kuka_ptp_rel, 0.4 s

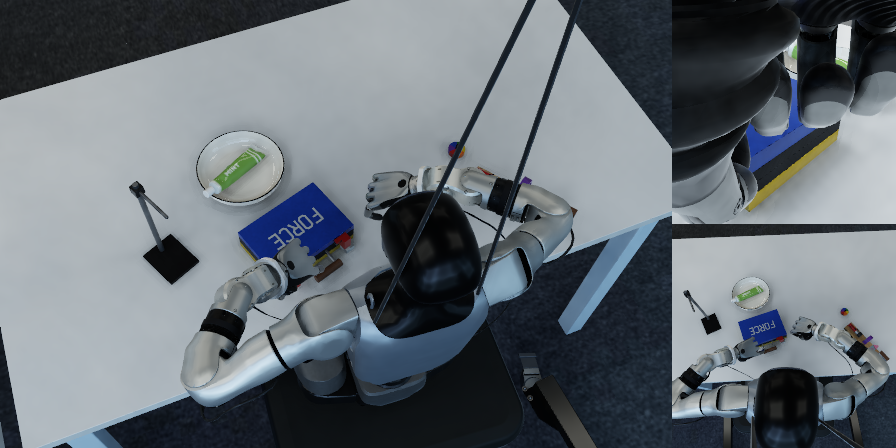R joints -37 -58 54 -15 -28 -15 25, 258 -45 86, -34 24 -91, 45 89 7, 0, tips -42 85 123, -38 98 123, -32 75 77, -47 78 73, -57 80 60. L joints 18 75 -6 -38 54 -32 -16, 184 145 80, 5 9 -99, 40 -91 -7, 76, tips 6 54 136, 3 147 128, 14 82 77, 29 84 75, 42 84 66. Camera -418 243 1305, 49 -14 -86, -28 -96 0

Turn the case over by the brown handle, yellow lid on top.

R: PTP_REL {A1 0.23, A2 0.49, A3 -1.00, A4 -1.58, A5 1.50, A6 3.44, A7 0.99}
R: GRIP(40.0)
R: SET_thumb({thumb_x 0.9, thumb_y -5.1, thumb_z 3.5})
R: SET_index({index_x -0.5, index_y 7.8, index_z 3.9})
L: PTP_REL {A1 -5.61, A2 -3.13, A3 -4.93, A4 -0.74, A5 -0.59, A6 1.39, A7 -5.29}
L: GRIP(79.0)
